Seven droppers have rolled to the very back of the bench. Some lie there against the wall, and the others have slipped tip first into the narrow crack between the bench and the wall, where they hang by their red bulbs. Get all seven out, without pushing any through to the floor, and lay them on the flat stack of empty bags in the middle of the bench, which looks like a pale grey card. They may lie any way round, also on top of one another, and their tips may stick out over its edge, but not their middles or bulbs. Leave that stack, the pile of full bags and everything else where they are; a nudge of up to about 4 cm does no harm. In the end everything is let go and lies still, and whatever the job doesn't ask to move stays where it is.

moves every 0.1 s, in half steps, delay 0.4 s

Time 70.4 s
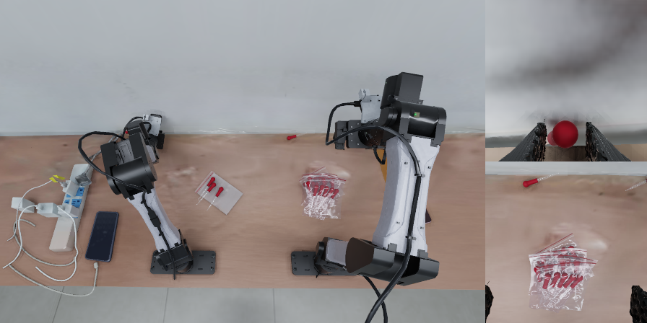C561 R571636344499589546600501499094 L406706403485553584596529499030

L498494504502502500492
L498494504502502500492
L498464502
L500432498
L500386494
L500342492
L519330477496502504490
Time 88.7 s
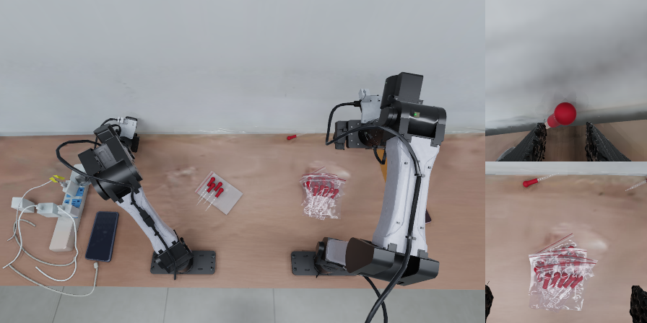C561 R571636344499589546600501499094 L381703399480550584592539499030

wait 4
L500502508
L497506514
L497510516
L499514516
L501512512
L504510510
L504508506
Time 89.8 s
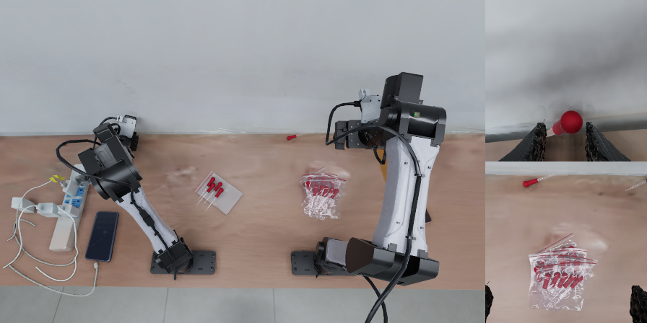C561 R571636344499589546600501499094 L380703401480549585592539499030

L504508504
L504506504
L504506504
L504504504
L502504502
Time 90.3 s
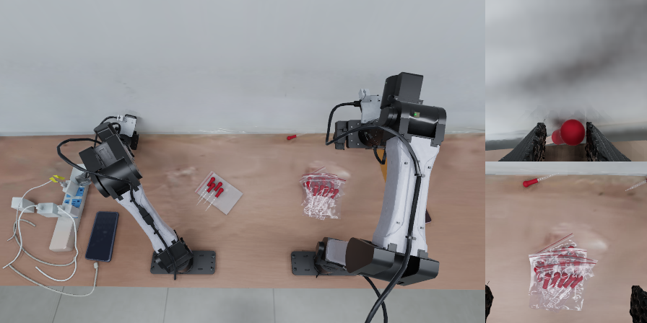C561 R571636344499589546600501499094 L380704403480549585592539499030

L502506500498498502479
L502506500498498502479
L502506500498498502489
L502506500498498502492
L502506500498498502492
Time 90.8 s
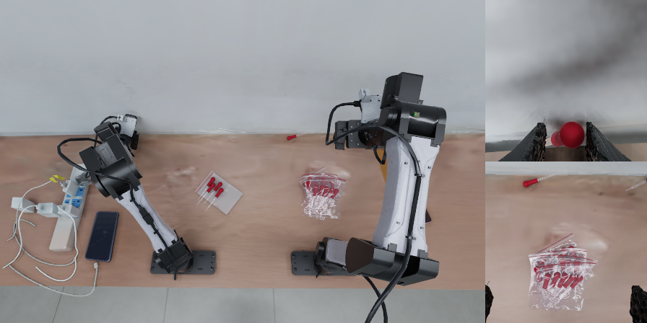C561 R571636344499589546600501499094 L380704403480549585592539499025

L502506500498498502493
L502472498
L502438494
L502392490
L505346484
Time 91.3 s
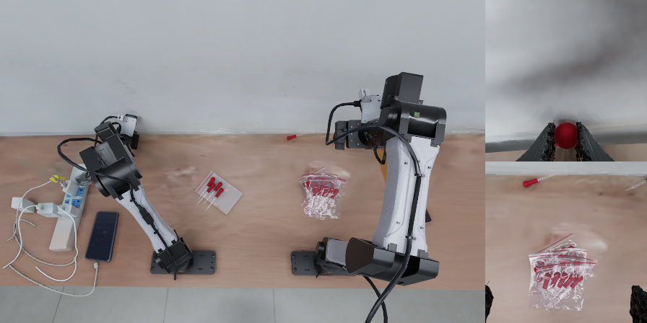C561 R571636344499589546600501499094 L380704403480549585592539499017

L501358488
L521388475492500502490
L546436458478502497490
L567452445470504495490
L552460452476502497490
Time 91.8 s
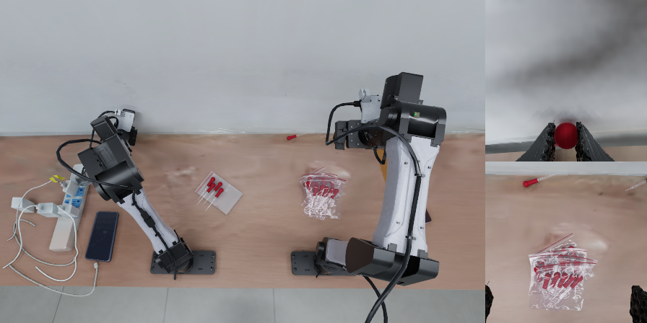C561 R571636344499589546600501499094 L381697403480550584592539499017

L553470444472502499490
L559488435466502498490
L574494425460504498490
L563488433468504501490
L563490427466502500490
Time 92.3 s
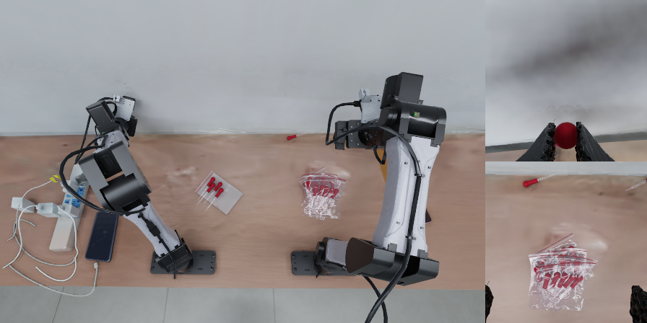C561 R571636344499589546600501499094 L389679400482554582592538495017

L566498421462502500490
L576502413458502498490
L562500423464502498490
L560496421464500500490
L560496419464500500490
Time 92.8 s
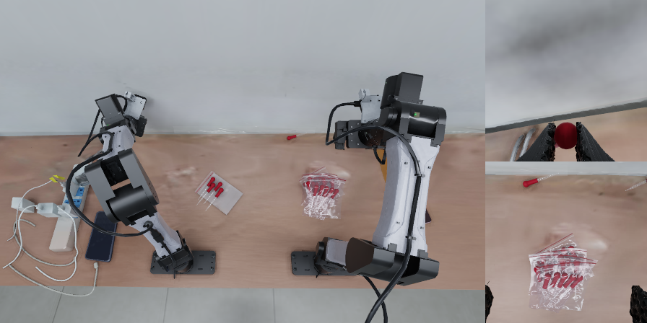C561 R571636344499589546600501499094 L401676394484566573592537487017

L572490415462500500490
L555484427470498499490
L552482424470496499490
L554484422466496500490
L564486415464498500490
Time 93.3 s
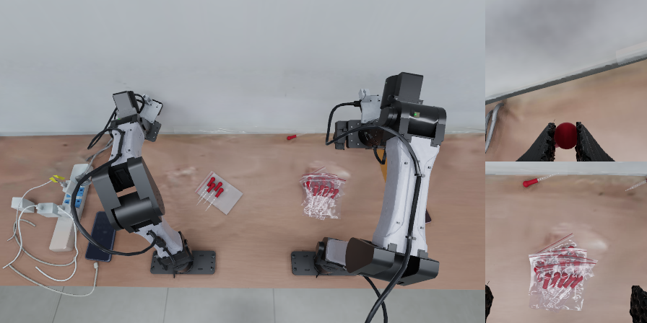C561 R571636344499589546600501499094 L415678385487580559591533476017

L555482427470498501490
L550486420468496501490
L550488416466494500490
L562490411462496500490
L550492420468496501490
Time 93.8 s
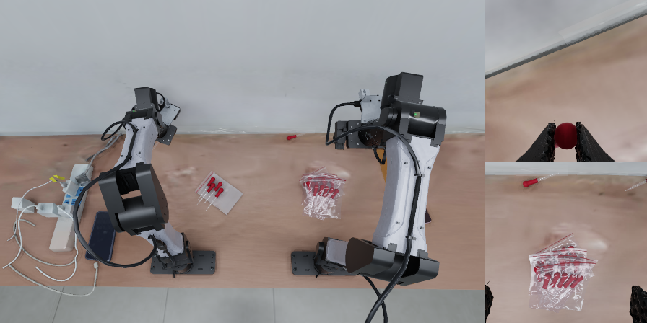C561 R571636344499589546600501499094 L429678378489589545590528467017

L546494418466496500490
L546500414464496502490
L554504410460496502490
L544506418464498502490
L540510416460496502490
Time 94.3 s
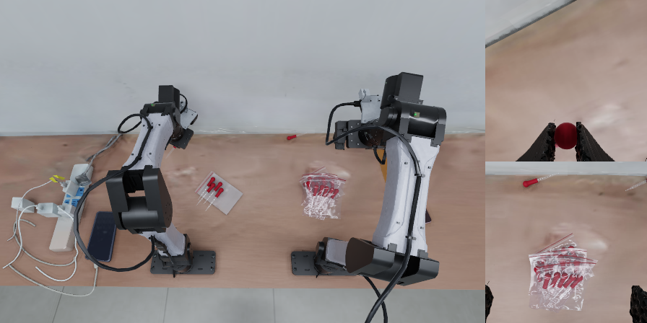C561 R571636344499589546600501499094 L443678370491595531590521461017

L542514414458494504490
L554516410454496504490
L542512418460498504490
L538512416460496504490
L540510412458496504490
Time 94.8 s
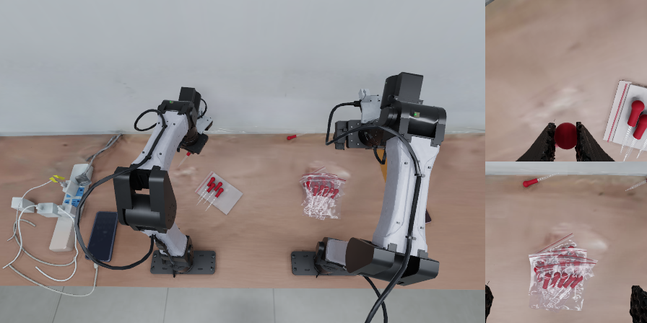C561 R571636344499589546600501499094 L455680363492598519589515457017

L552512406454496504490
L538508418460498502490
L534512417462496502490
L528512419464494502490
L530516419464494502490
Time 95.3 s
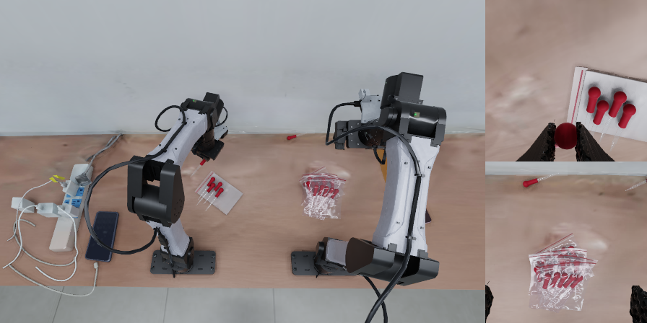C561 R571636344499589546600501499094 L468684355491600503588509453017

L524514425466496502490
L513512429468496505490
L503510432470496505490
L501510432470496507490
L497508434470496507490
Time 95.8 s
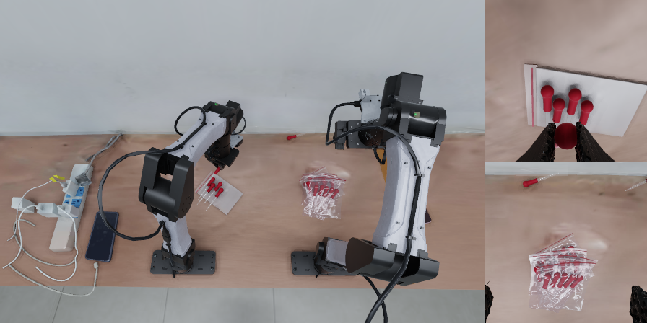C561 R571636344499589546600501499094 L479688349492599493587503451017

L493508436472496507490
L491508436472496507490
L491506438472496507490
L491510436472498507490
L487508437472498507490
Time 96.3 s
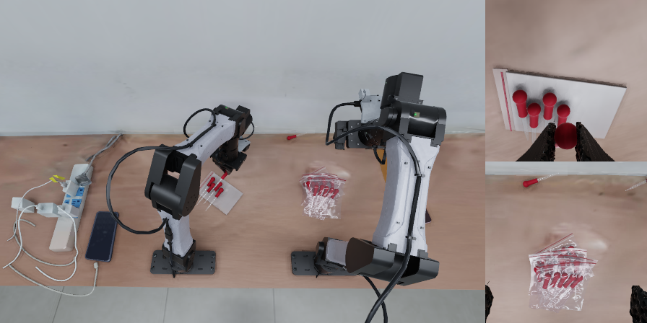C561 R571636344499589546600501499094 L484691346493599488587500451017

L483504441474498507490
L479502445476498507490
L476502447476498509490
L476502447476498509490
L476502447476498509490
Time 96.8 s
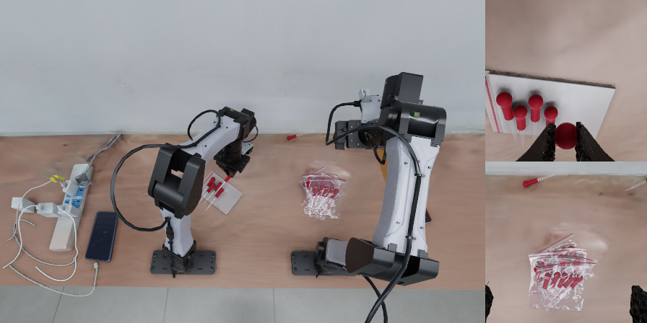C561 R571636344499589546600501499094 L487692344494599486587499451017

L476500447478498507490
L476498447478498507490
L476498447478498507490
L476498449478498507490
L476498449478498507490
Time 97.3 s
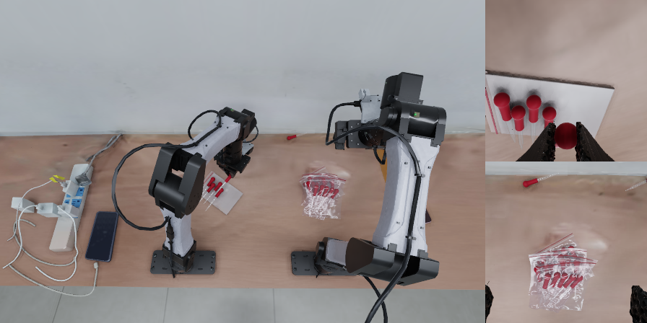C561 R571636344499589546600501499094 L487693344493599485587498451017

L476498449478498507490
L476498449478498507490
L476498449478498507490
L478494453480498507490
L480492461484498507490
L483490469488498505490
L485490473490498506490
L485490475490500506490
L485490477490500504490
L487490477490500504490
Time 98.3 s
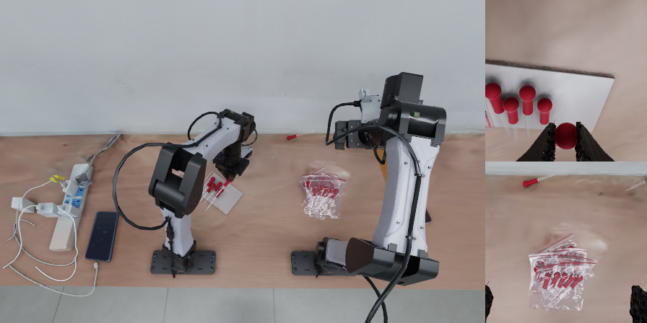C561 R571636344499589546600501499094 L486694341492598480587497452017

L487490477492500504490
L487490477492500504490
L487490479492500506490
L487490479492500504490
L487488481492500504490
L483508481486500509490
L481526479481502513490
L479546479475504515490
L479556481475504517490
L479550485481504513490
L482540489488504509490
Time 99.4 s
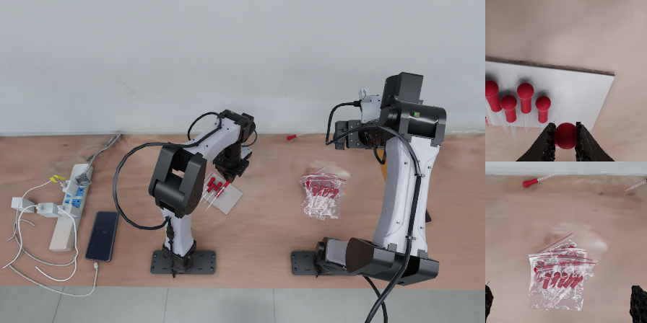C561 R571636344499589546600501499094 L486695340492597478588496452017

R517516513504510498494 L486522493494504508490
R533532524510520498494 L488512495498506506490
R550548536514528497489 L490510498498506504514
R564544547522536495491 L488508499498504504509
R564528551526536493495 L490506500498504504506
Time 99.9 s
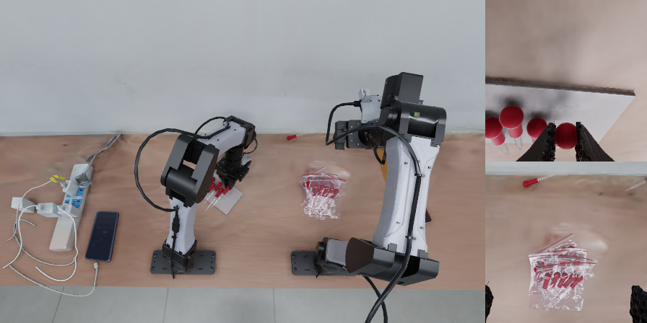C561 R571636344499589546600501499093 L484704337486593467588496452017

R567524555528538491491 L486478495496504504500
R571524557530540491491 L486452493496504506500
R568522551528538491500 L484440493496504506500
R568520549528538491491 L472418493500502504500
R568516551529540489492 L456402490504498504500
